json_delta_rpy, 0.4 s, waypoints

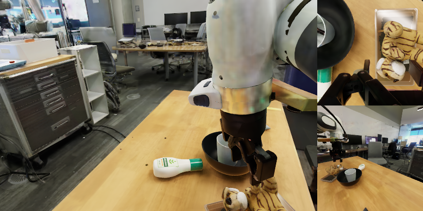R 406 86 130, -15 -15 -98, -60 80 -3, 60. Camera 425 440 433, 41 -81 -42, -90 -43 -5

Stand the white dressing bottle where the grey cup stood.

{"arm": {"position": {"x": 136.0, "y": -90.9, "z": -32.3}, "rotation": {"roll": 10.7, "pitch": -10.8, "yaw": -6.8}}}
